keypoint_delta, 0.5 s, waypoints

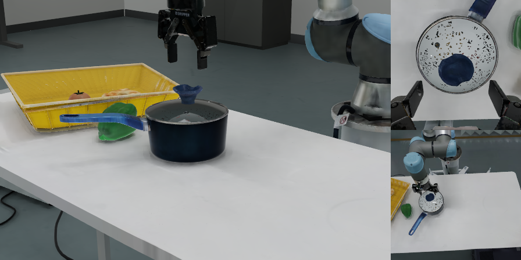R -21 293 1272, 0 100 0, -67 0 74, 86. Camera 479, 0 32 95, 100 1 0

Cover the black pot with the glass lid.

done
